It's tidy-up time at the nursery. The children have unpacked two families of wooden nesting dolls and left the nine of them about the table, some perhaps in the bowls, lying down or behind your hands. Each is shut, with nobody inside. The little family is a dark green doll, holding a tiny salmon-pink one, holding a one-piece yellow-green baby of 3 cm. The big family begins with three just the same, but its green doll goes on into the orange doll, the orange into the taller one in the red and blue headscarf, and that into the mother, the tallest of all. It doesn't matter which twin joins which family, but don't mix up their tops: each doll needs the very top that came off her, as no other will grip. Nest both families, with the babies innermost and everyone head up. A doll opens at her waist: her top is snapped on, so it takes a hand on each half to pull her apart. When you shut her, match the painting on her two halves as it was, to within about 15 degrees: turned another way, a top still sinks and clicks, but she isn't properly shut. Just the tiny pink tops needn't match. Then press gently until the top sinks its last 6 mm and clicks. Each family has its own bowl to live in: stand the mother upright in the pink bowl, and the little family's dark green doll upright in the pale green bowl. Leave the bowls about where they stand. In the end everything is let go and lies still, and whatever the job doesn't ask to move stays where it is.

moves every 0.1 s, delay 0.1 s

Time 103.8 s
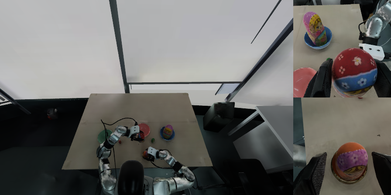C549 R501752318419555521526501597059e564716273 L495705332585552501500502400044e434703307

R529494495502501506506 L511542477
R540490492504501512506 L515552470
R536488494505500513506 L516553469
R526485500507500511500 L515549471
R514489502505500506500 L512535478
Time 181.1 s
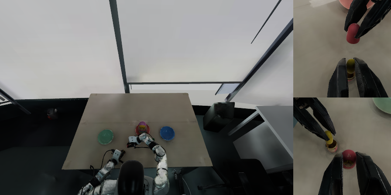C549 R464755335419555479475500597017e524717307 L457759324543544579587503451010e411727254

L499514500
L499515500
L499511500
L499505500
hold
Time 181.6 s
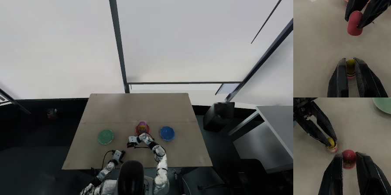C549 R464755335419555479475500597017e524717307 L457764324543544579587503451010e413730253

hold
L500500500500500500523
L500500500500500500523
L500500500500500500516
hold
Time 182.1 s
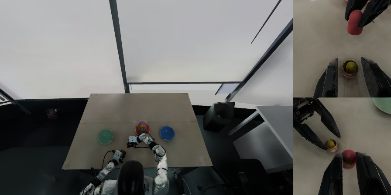C549 R464755335419555479475500597017e524717307 L457764324543544579587503451031e413730253

hold
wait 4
L498499495
L495498490
R493500492 L489494480
R486500483 L486489475
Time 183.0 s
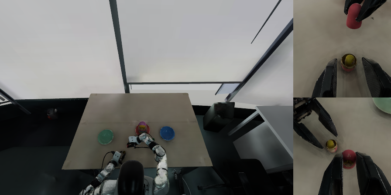C549 R464755335419555479475500597017e524718307 L455765321542546578587502452032e412728251

R479500474 L488488478503501500500
R477499471 L491488485504501499500
R484501480 L496490494503501499500
R492503490 L498494498
R497504497 L500497500
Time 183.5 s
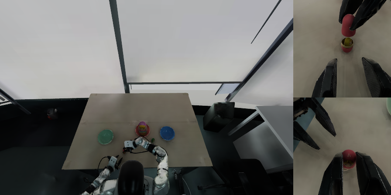C549 R457756326419555479474500597017e526718306 L451762313543544579587503451032e410720244

R497504497
R498505499
R498506499
R499504499
R499502499
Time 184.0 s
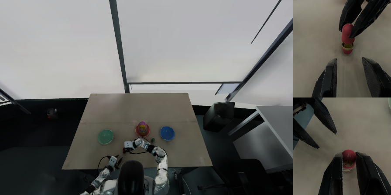C549 R456758326419555479475501597017e525720306 L451761314543544579587503451032e410720244

hold
hold
hold
hold
hold
hold
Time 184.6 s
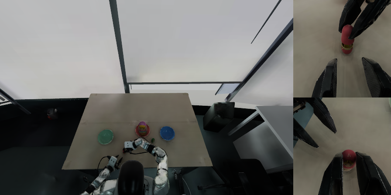C549 R456758326419555479475500597017e525720306 L451761313543544579587503451032e410720244

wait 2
R500502500
R500503500
R500505500
R500506500
R501507500
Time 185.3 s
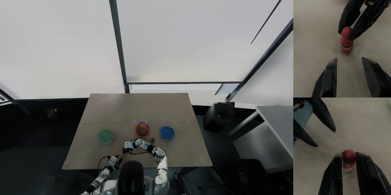C549 R456759326419554479475500597017e524721305 L451761313543544579587503451032e410720244

R501506500
R501507500
R501508500500499498490
R501505500
R502504500
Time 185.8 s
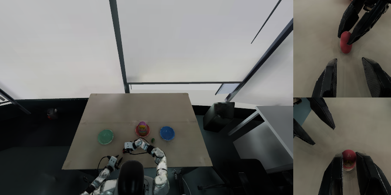C549 R455761326418554479475499597017e523722305 L451761313543544579587503451032e410720244

R502504500
R502504500
R502501500
R502498500500500499490
R502492500
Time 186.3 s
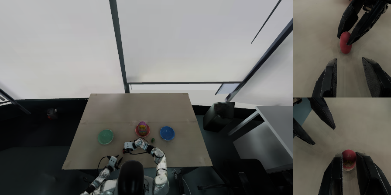C549 R455761326419554478474499596017e523721305 L451761313543544579587503451032e410720244

R502487501
R500488501
R498490500
R498493501
R498493501
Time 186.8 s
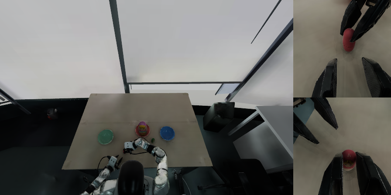C549 R457760325421556478473500596017e524720306 L451761313543544579587503451032e410720244

R498494501
R498494501
R499495502
R499497501
hold
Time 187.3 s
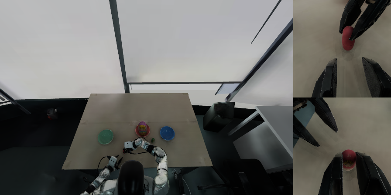C549 R456758325420555478473500596017e525720306 L451761313543544579587503451032e410720244

hold
hold
hold
R500505500
R500510500
R501512500
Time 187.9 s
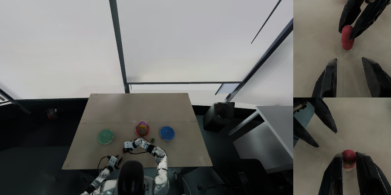C549 R456758326419555478474500597017e524720306 L451761313543544579587503451032e410720244

R501512499
R501509498
R500506498
R500505497
R500504497
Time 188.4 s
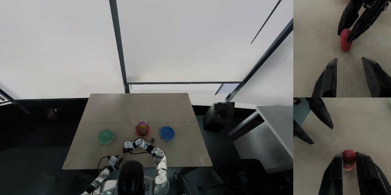C549 R456761327418554479475499597017e523721305 L451761313543544579587503451032e410720244

R500504497500499500519
R500504497500499500519
R500503498500499500514
R500501498
R507496501
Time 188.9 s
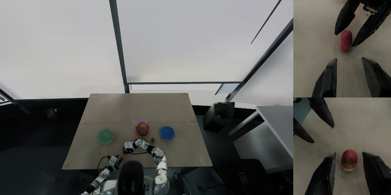C549 R456762326419554479474499597035e524722305 L451761313543544579587503451032e410720244

R513490503
R533490499499500501500 L512494501499503502500
R547490494499501503500 L523488502498505503500
R560494485498500506500 L543483505494510505506
R562496479498498508500 L556482508491513506506
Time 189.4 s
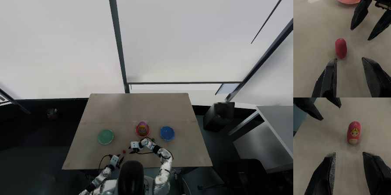C549 R471761326419555480476500597035e536720302 L456757315545545577585505447034e410721249

R564498478499498509506 L563489512489515508506
R565498479500498509506 L562500511486516510500
R564499481500499509505 L558512516484516511500
R564499484501499508500e520505471 L552518522484515513500
R552499490501500506500 L549519530486513513505
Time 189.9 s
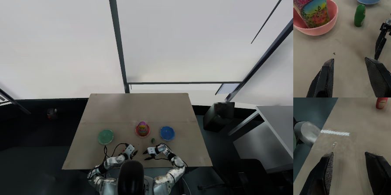C549 R501763315415546476474502596042e554721289 L484748326558554561570506429040e420731282

R541498496502501504500 L549516534488513512505
R524498500502502502500 L546513536490512511505
R513499501 L542510538493510510500
R506499502 L530508531495507508500
R505499502 L522505526497505506500
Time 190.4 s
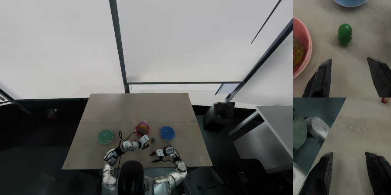C549 R513763312413542475473500596042e556722284 L506752339560570538553501415046e442723305

R504499501 L510501517499502504500
R504499501 L504497510
R502499501 L501495505
L503493504
L502493504
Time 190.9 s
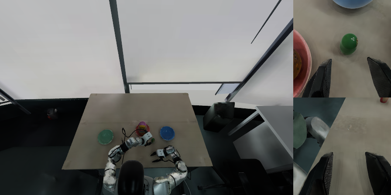C549 R514763312412542476474500597042e557722284 L509754343558574534550500414046e448719308

L502492504
L503493503
L502496502
L500498501
hold
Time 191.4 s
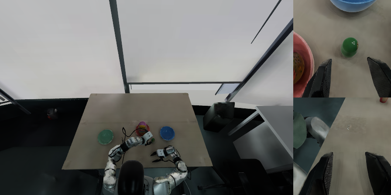C549 R514763312412542477474500597042e557722284 L510753344558573535550502413046e449718308

hold
L507505503
L514511505
L516517510
L515520511
L509517511
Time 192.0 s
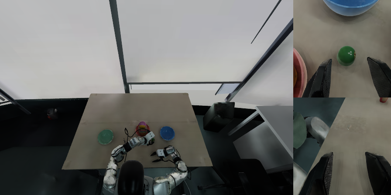C549 R514763312412542477474500597042e557722284 L515756345559573534549501413046e454718308

L506513508
L502507505
L501504503
L500502501
hold
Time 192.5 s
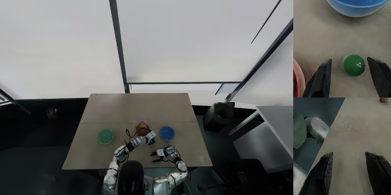C549 R514763312412542477474500597042e557722284 L517760348558573535551501414046e458718307

hold
hold
hold
hold
hold
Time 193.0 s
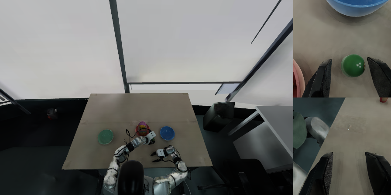C549 R514763312412542477474500597042e557722284 L517760347558573535550502414046e458718307

L501500500500500500468
L501500500500500500468
L500500500500500500480
L499500500500500500490
L500500500500500500490
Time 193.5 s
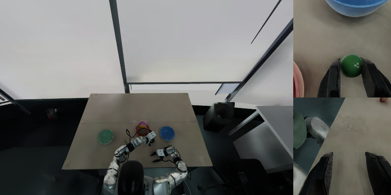C549 R514763312412542477474500597042e557722283 L517760347558573535550502413024e458718307

L500500500500500500491
L499496500
L499492500
L500487499
L501483499
R502492492 L492487494499501499490
R503484484 L483491490499503499490
R487474482 L465496478499506499490
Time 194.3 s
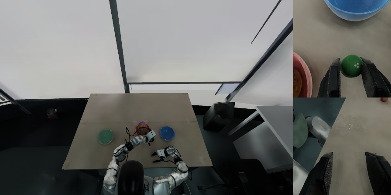C549 R515762311413543477475501597042e558721283 L515755347558573536549504413024e454716308

R469468485500498503500 L453498468499509499490
R453482502499498502500 L446498461499512499490
R446499517 L449495458499514498490
R445514530 L449495459499513497490
R452522535 L449495461500513496490
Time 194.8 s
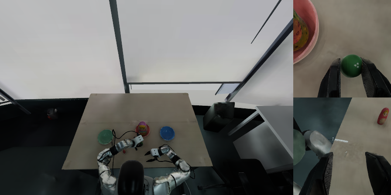C549 R499754312412540476473499596042e558717285 L489756336560575528539503408024e429718301

R458523535 L454495465501512496490
R463523534 L458496470502511497490
R474518526 L477498482502508497490
R482513519 L493501493502504498490
R493506510
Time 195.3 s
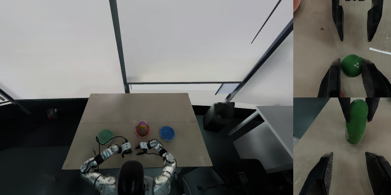C549 R481762326412541477475501597042e540726298 L470756324565574519526502404024e411712286

R496501504 L499502501
R498499501 L498502501
R497498500502498500500 L498502500
R496497500502498501500 L498502500
R495496499502497501500 L497502500
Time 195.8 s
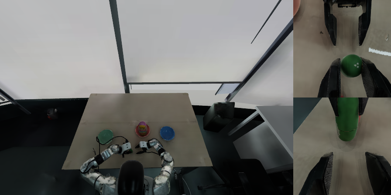C549 R481764328412542478477502597042e536726299 L470756323566573519525503403024e411713286

R496497499 L498501501
R498499499 L498499502
L499499502
hold
L499503500
